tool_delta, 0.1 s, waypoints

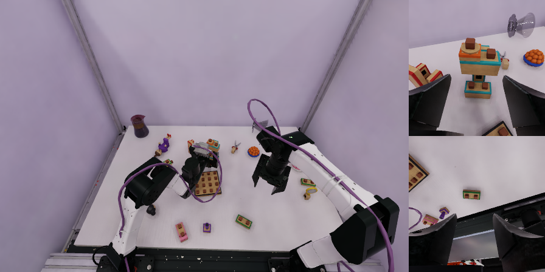R 224 634 354, 3 99 16, 88 5 -47, 60. L 20 715 598, 40 -9 91, 91 -4 -40, 85. Camera 825, 0 71 70, 100 1 0

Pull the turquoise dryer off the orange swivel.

R507518494495506497499 L494501500498500501500
